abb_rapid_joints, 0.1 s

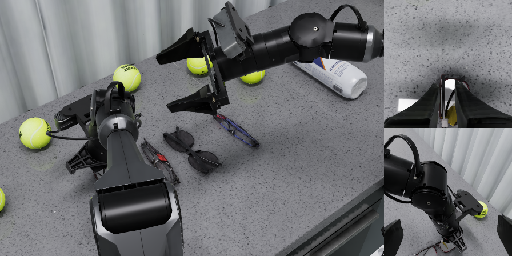R joints 38 84 -77 57 25 -71, 331 35 267, 52 80 -31, 86 -47 22, 100. L joints -26 113 -93 14 52 -34, 452 134 39, 42 1 -91, 3 -100 0, 16. Camera -174 404 724, 58 -47 -67, -63 -78 0
T_ROB_R: MoveAbsJ [37.9,83.6,-77.1,57.3,25.1,-70.6], vmax, fine, tool0;
T_ROB_R: g_MoveTo 99.8;
T_ROB_L: MoveAbsJ [-25.6,113.0,-93.3,13.9,52.4,-33.7], vmax, fine, tool0;
T_ROB_L: g_MoveTo 15.6;

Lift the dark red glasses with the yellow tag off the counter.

T_ROB_L: MoveAbsJ [-25.5,113.0,-92.8,14.0,52.0,-33.7], vmax, fine, tool0;
T_ROB_L: g_MoveTo 16.0;
